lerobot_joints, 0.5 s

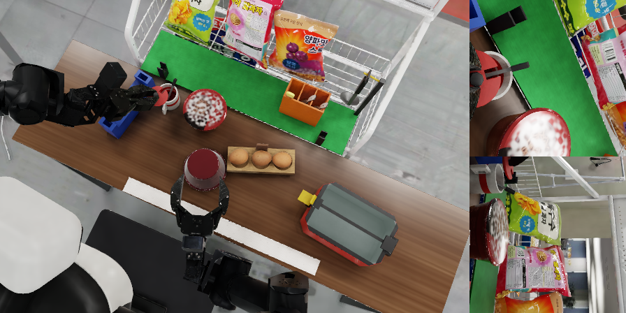R joints 140 -134 -62 -92 -23 -51 -73, 360 -115 120, 95 33 0, 33 -95 0, 92. L joints -62 55 -86 -112 86 26 30, 500 90 117, 60 -38 -71, -53 -85 0, 13. Camera 175 -279 1249, 22 9 -97, 39 -92 0
{"right_j1.pos": 139.9, "right_j2.pos": -134.1, "right_j3.pos": -61.7, "right_j4.pos": -91.7, "right_j5.pos": -22.6, "right_j6.pos": -50.9, "right_j7.pos": -72.7, "right_grip.pos": 100, "left_j1.pos": -61.6, "left_j2.pos": 54.8, "left_j3.pos": -85.9, "left_j4.pos": -112.2, "left_j5.pos": 86.1, "left_j6.pos": 25.6, "left_j7.pos": 30.1, "left_grip.pos": 15}

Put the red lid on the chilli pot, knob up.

{"right_j1.pos": 139.9, "right_j2.pos": -134.1, "right_j3.pos": -61.7, "right_j4.pos": -91.8, "right_j5.pos": -22.6, "right_j6.pos": -50.8, "right_j7.pos": -72.7, "right_grip.pos": 100, "left_j1.pos": -61.5, "left_j2.pos": 50.3, "left_j3.pos": -85.5, "left_j4.pos": -106.7, "left_j5.pos": 87.2, "left_j6.pos": 25.2, "left_j7.pos": 30.8, "left_grip.pos": 0}
